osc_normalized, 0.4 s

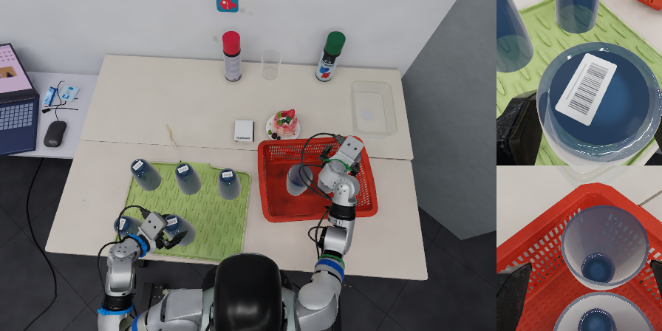R 422 -272 158, 64 -41 -65, -57 -82 -6, 81. L 209 210 133, 57 -59 -57, -68 -73 7, 64. Camera 20 8 1015, 39 0 -92, 2 -100 0

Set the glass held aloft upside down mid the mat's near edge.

[-0.009, -0.019, -0.035, -0.055, 0.020, -0.026, -1.00, -0.038, 0.002, -0.034, 0.055, 0.007, -0.013, -0.17]
